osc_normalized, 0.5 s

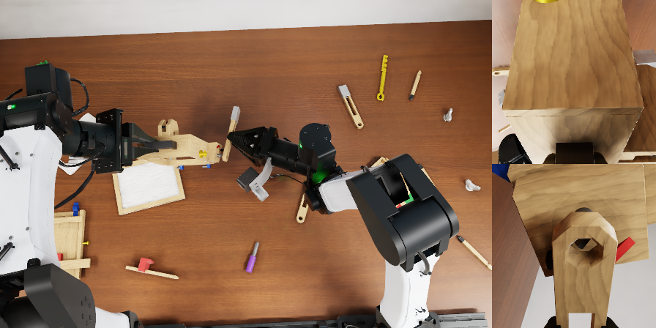R 393 40 116, 42 90 -13, -3 16 99, 17. L 333 188 226, 19 -67 -72, 96 -1 27, 14. Camera 27 32 896, 37 -2 -93, -5 -100 0

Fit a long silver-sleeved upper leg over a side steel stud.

[0.009, 0.035, -0.008, 0.000, 0.000, 0.000, 1.00, 0.000, 0.000, 0.000, 0.000, 0.000, 0.000, 1.00]
